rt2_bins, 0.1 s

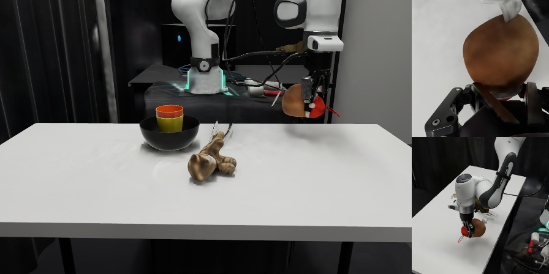R 413 342 99, 0 1 -100, -78 62 1, 63. Camera 1425 80 373, -94 -5 -34, -5 100 -1

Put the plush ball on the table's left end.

0 128 140 127 128 127 128 187
